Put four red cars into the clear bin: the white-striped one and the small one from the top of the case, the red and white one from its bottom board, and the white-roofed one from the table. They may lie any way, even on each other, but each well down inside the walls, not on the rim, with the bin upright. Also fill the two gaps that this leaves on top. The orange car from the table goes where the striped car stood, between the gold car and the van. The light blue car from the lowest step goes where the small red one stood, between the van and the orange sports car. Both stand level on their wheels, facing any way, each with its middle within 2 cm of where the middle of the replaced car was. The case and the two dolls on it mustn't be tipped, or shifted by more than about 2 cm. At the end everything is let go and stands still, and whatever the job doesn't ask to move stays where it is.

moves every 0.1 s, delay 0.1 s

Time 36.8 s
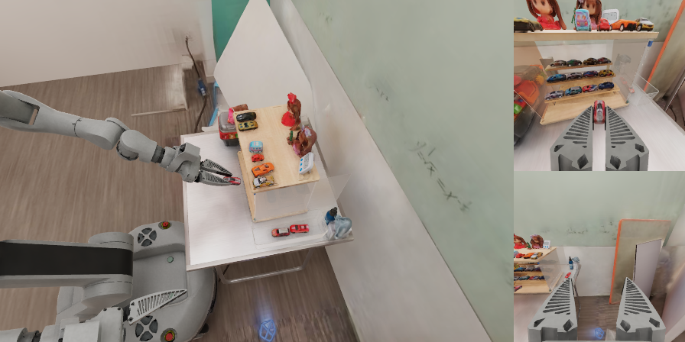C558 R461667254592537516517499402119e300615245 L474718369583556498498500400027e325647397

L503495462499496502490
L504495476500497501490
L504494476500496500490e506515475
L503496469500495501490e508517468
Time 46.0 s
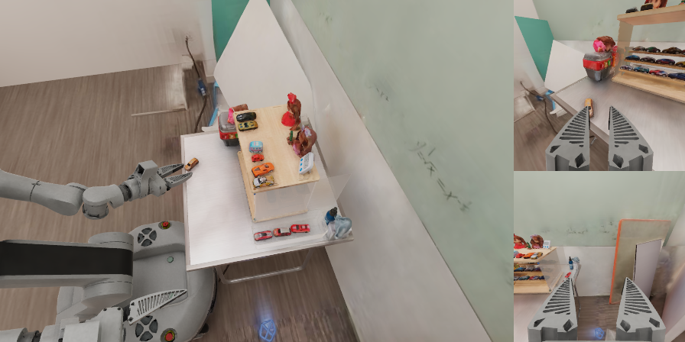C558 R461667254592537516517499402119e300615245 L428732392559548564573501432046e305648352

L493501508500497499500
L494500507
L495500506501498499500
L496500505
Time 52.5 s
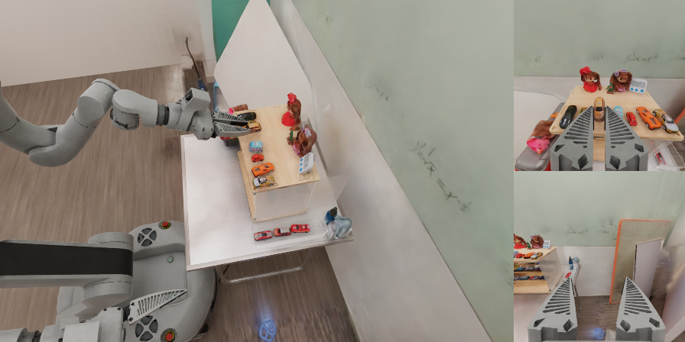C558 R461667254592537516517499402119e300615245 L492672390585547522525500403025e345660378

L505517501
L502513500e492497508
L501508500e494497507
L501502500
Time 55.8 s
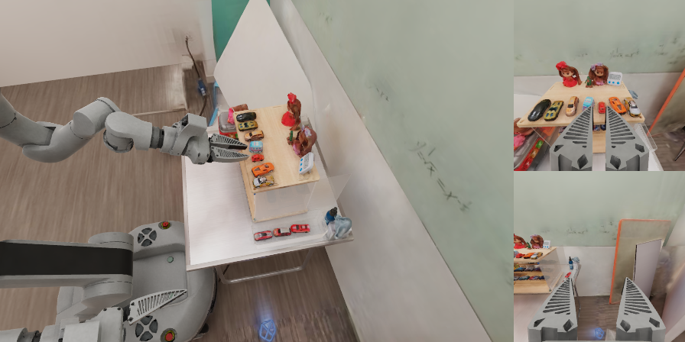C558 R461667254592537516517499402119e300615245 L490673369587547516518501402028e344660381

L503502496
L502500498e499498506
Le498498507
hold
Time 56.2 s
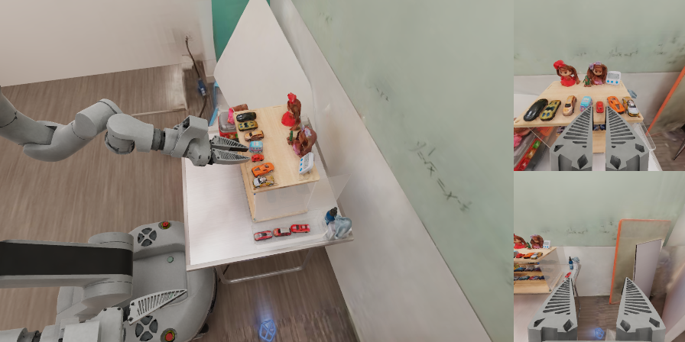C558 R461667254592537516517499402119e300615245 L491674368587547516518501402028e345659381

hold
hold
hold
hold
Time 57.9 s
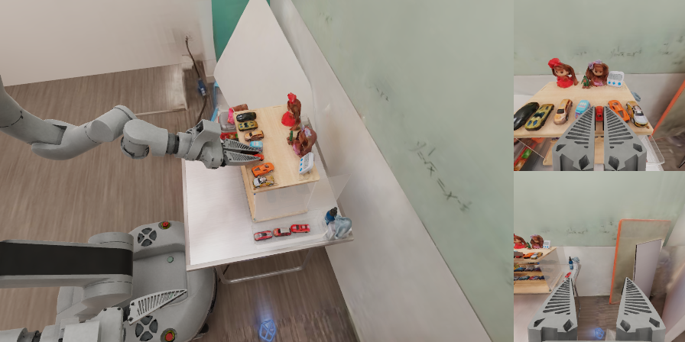C558 R461667254592537516517499402119e300615245 L499678369587547517519500402018e351659382

L500484500
L502471501
L504463501
L504474500
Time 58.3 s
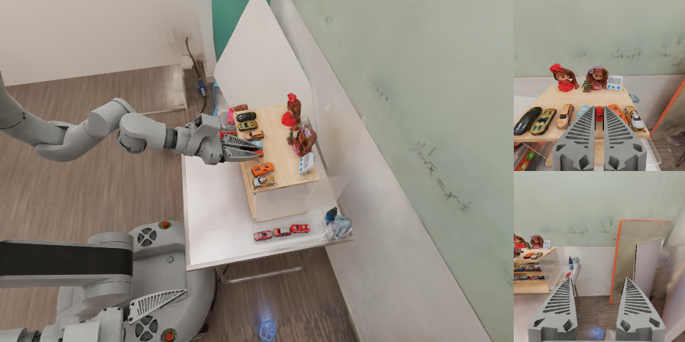C558 R461667254592537516517499402119e300615245 L499669369587547517519500402018e354660381

L502489499
hold
hold
hold
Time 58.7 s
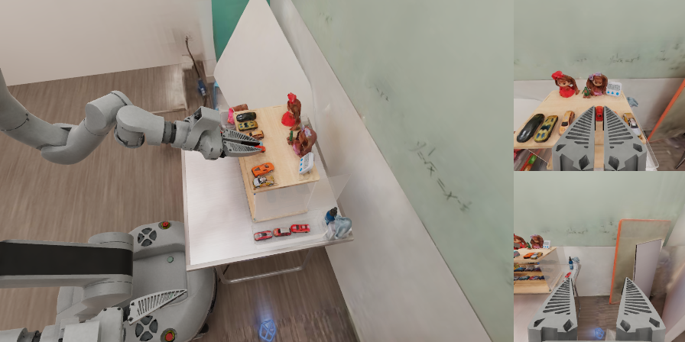C558 R461667254592537516517499402119e300615245 L499666369587547517519500402018e359660378

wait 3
L507499487
L513498473500499500490
L517498466
L512497480
L512496481500499499490
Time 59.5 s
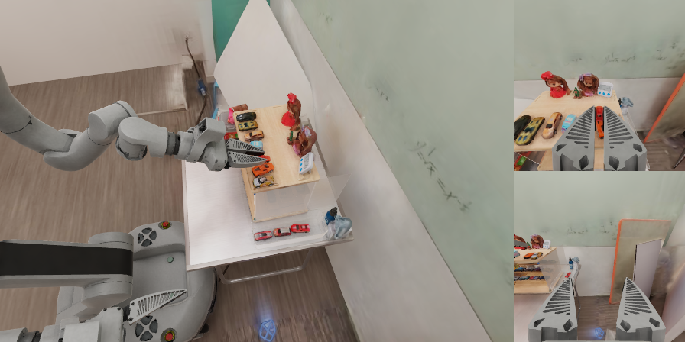C558 R461667254592537516517499402119e300615245 L504666359586547517519500402018e365661372

L514496474
L517496466500499500490e521499469
L512496481e513499475
L512497476498499500490
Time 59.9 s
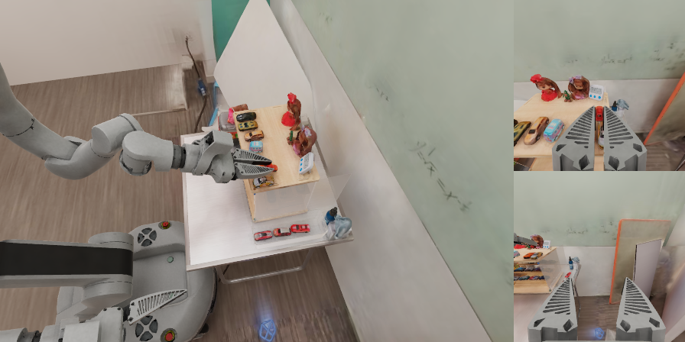C558 R461667254592537516517499402119e300615245 L509665349586547519521501402018e371660364

L514499471
L517497464
L511496479
L512500480
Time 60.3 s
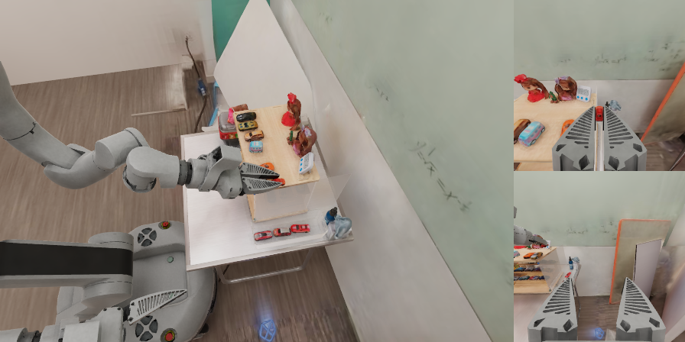C558 R461667254592537516517499402119e300615245 L513665338586548519521500402017e377659356

L516505475500498501490e512493475
L518507468e515491470
L515517473498500503490
L513528487498500506490
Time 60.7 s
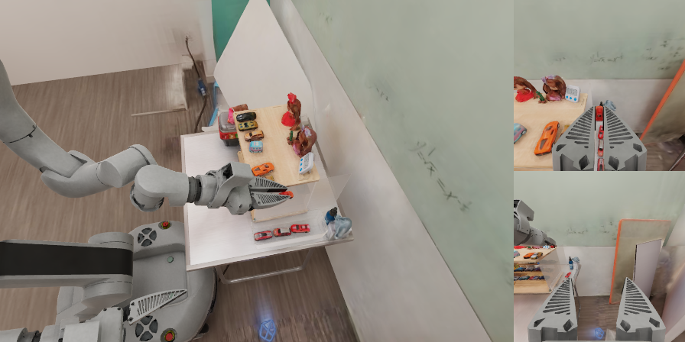C558 R461667254592537516517499402119e300615245 L519670328584550520523501403017e381656349

L512533495498500507490
L510533496497500506490
L508534500498500506490
L507535502498500507490
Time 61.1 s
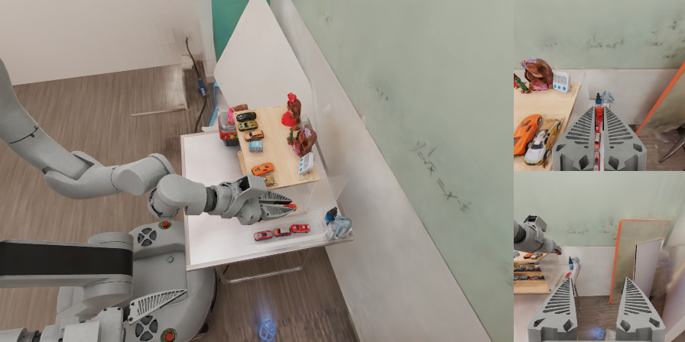C558 R461667254592537516517499402119e300615245 L522684328578559519523501403017e385654348

L506520501498500504490
L506520500498500504490
L507529501498500505490
L507535503498500507490
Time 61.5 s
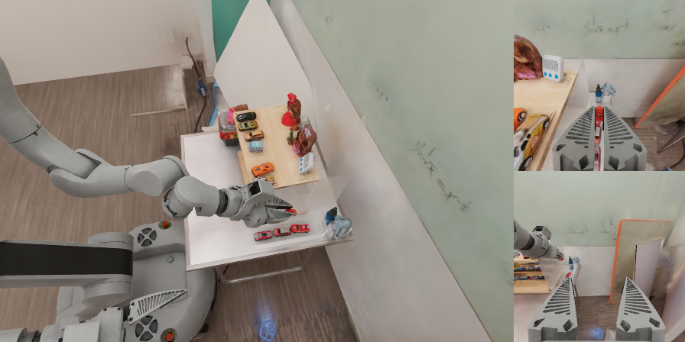C558 R461667254592537516517499402119e300615245 L524695329573566518523501403017e389652348

L505520501499500504490
L506519501499500503490
L507529501498500505490e515492512
L507535504498500506490e520490514
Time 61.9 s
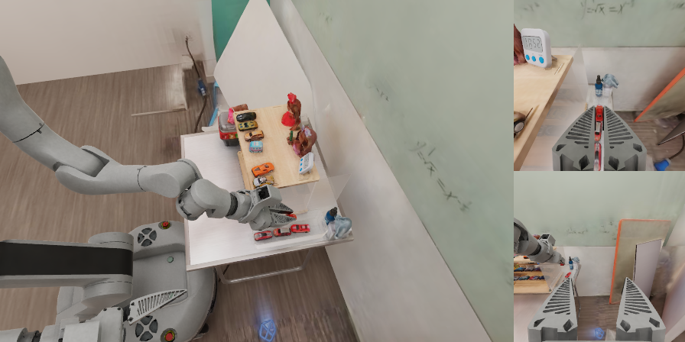C558 R461667254592537516517499402119e300615245 L525707328568572515522499403017e393650350

L507534509500499504490
L505535505500499503490
L504531503
L503529504
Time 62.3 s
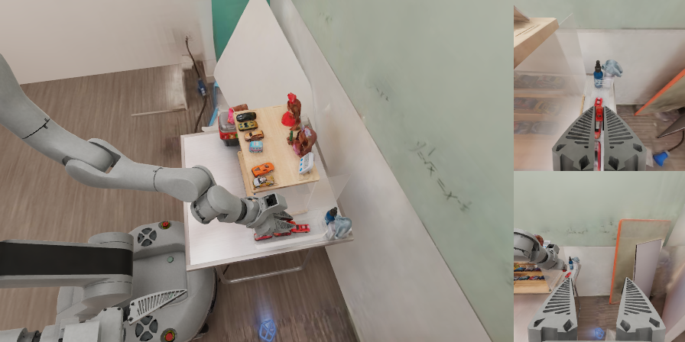C558 R461667254592537516517499402119e300615245 L527721330564576515523500403017e398647354

L502530504e507496511
L501529502e508495511
L502525509
L503513504
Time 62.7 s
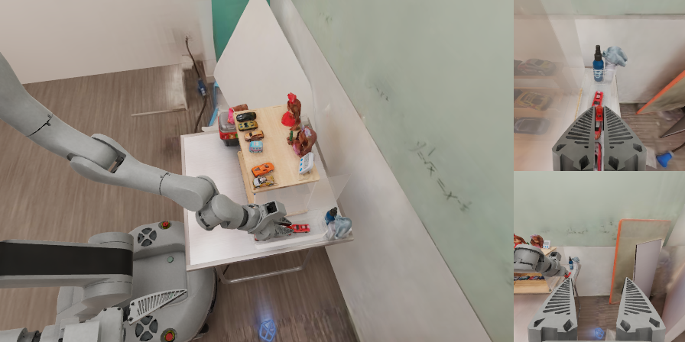C558 R461667254592537516517499402119e300615245 L527732331564576516523500403017e400646356

L502503502
L502498501500500499514
L502499500500501499506
hold
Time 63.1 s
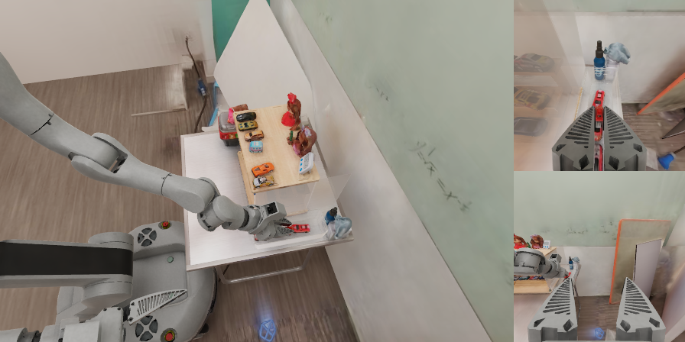C558 R461667254592537516517499402119e300615245 L528733331564575515523500403025e401645357

hold
hold
hold
hold
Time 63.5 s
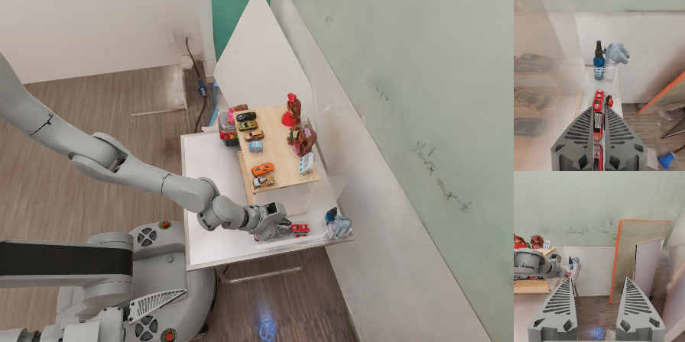C558 R461667254592537516517499402119e300615245 L527733331564575515523500403023e401646357

L500486500
L499473500
L491460498
L484453497
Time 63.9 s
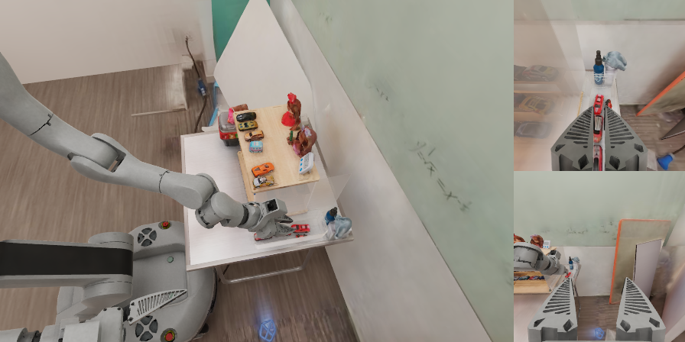C558 R461667254592537516517499402119e300615245 L527723331565575516523501403023e399647357

L488471497
L494492496
L497501499
L498501499
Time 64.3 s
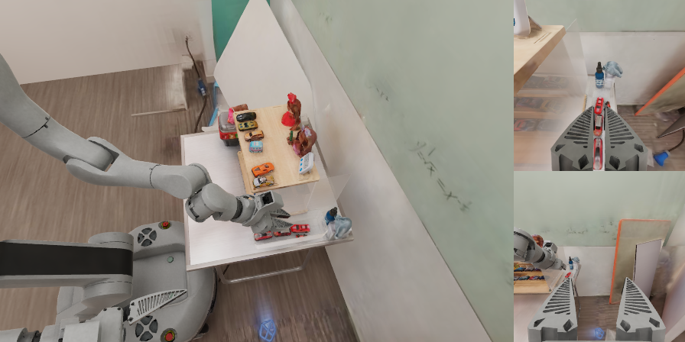C558 R461667254592537516517499402119e300615245 L524715330565575516523501403023e396649356

L498501499
L498501499
hold
hold
hold
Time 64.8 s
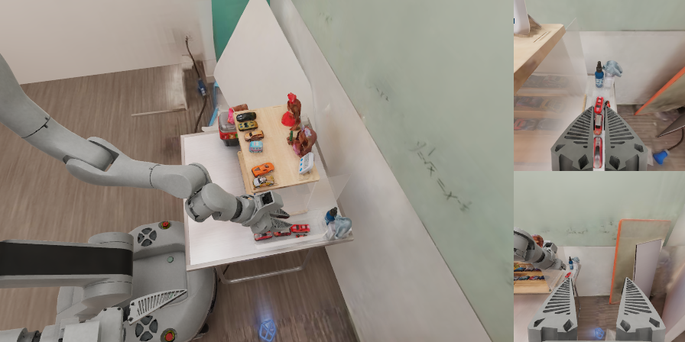C558 R461667254592537516517499402119e300615245 L524715330564575515523500403023e393651356

L486500496500500498500
L471500493501501496500
L462503492502501495500
L472504497502500496500
L473503496501500496500
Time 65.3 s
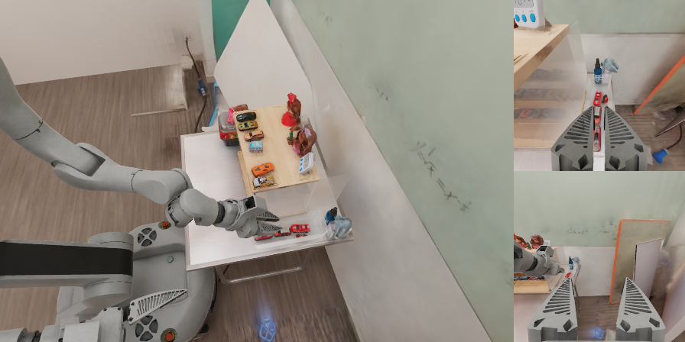C558 R461667254592537516517499402119e300615245 L513715327569571515521500402023e382657356

L469500495501501494500
L463502493501501494500e451514497
L473503496501501496500e463509494
L471503495500501496540
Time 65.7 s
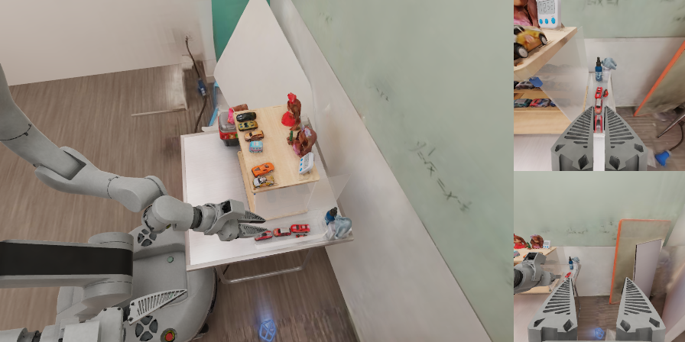C558 R461667254592537516517499402119e300615245 L501715325574566515520501402023e367661357

L467499499501500494540
L461502502502500493528
L474502502501500496509e464502499
L486502517501498497500e474500498
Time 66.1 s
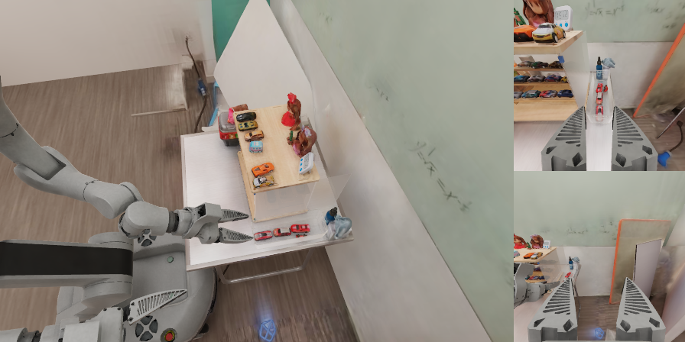C558 R461667254592537516517499402119e300615245 L490715325579559516520501402067e353663358

L492501529500495497500
L493500536501494496500
L496499524501497497500
L499499524500497498500
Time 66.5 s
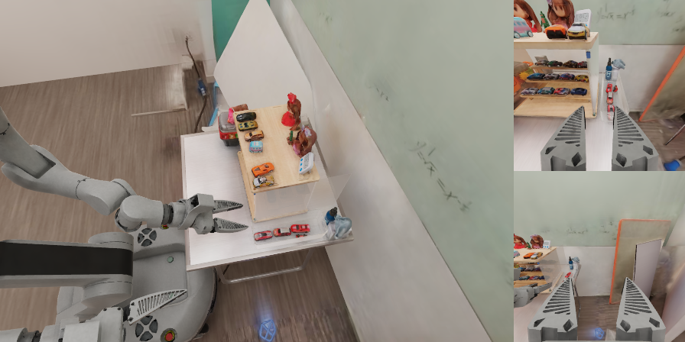C558 R461667254592537516517499402119e300615245 L487715336579557521526501403067e345663359

L502498532500496497500e490499503
L502498536501495497500e490499503
L500499524500496498500
L502498525500496498500
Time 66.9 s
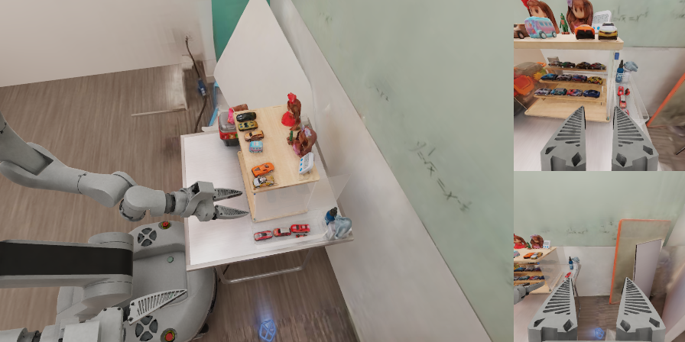C558 R461667254592537516517499402119e300615245 L487715349579555527532500405067e342663362

L503498532500496497500
L503498536501495497500
L502498525501497498500
L502499525500497498500
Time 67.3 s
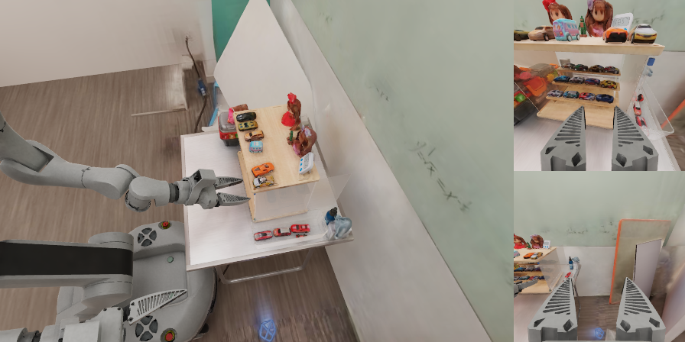C558 R461667254592537516517499402119e300615245 L487715361579553532537500407067e341662364

L502499532500496498500
L502498536500495497500
L502499524500496498500
L503501524501496498500
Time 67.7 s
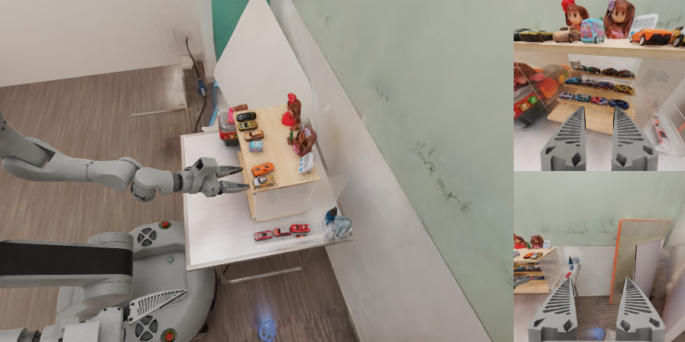C558 R461667254592537516517499402119e300615245 L488715373578551537543499410067e340662367

L505502531501496498500
L506501535500495497500
L506500525500497498500e502500499
L510504516500498498500e508501497
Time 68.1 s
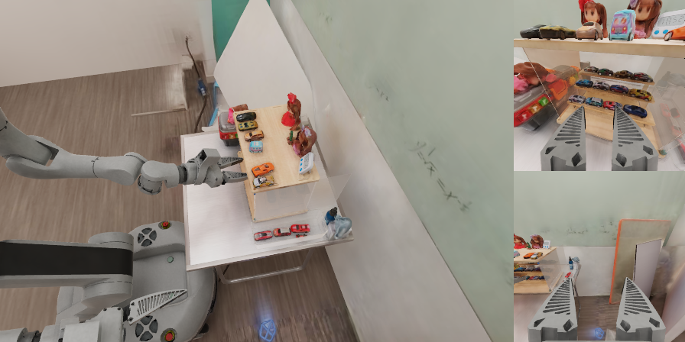C558 R461667254592537516517499402119e300615245 L489716386577549542548499412067e341662368

L513508510500498498500
L514506510
L512504509501498499500
L510502508
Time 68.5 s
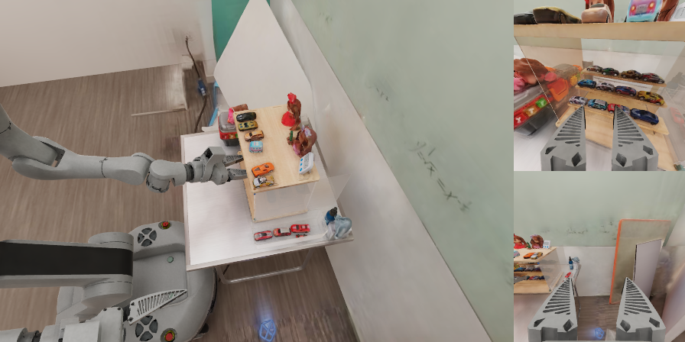C558 R461667254592537516517499402119e300615245 L493720389576548543550498414067e345662368

L509501506
L507500506
L507500504500499498500
L506500504
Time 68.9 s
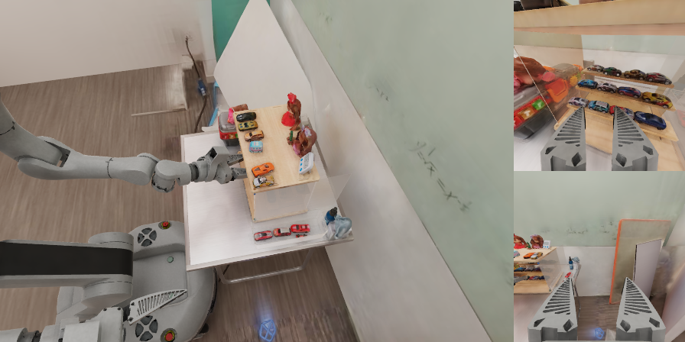C558 R461667254592537516517499402119e300615245 L495722391576548544551499414067e348663368

L506501504
L506501504
L505499503
L504498502
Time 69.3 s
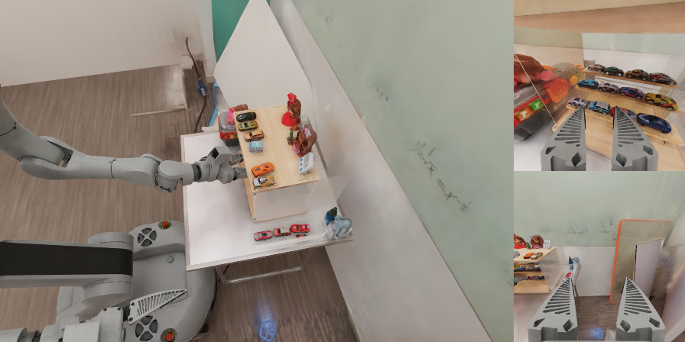C558 R461667254592537516517499402119e300615245 L496723392576548545552498414067e349663368

L503498501
L502498501
L502498501
L502498500
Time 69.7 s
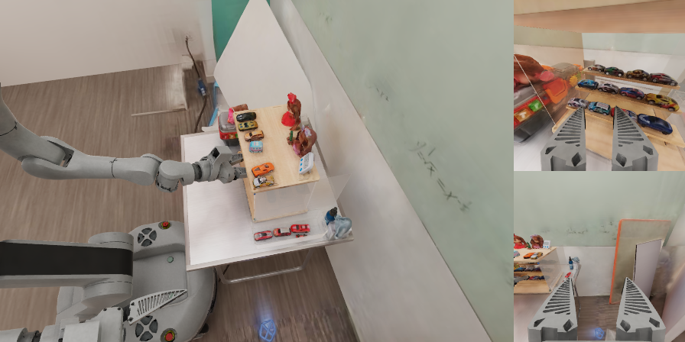C558 R461667254592537516517499402119e300615245 L497722393576548545552498414067e349663368

L501498500
hold
hold
L508505504500498500500
L515510509500496500500
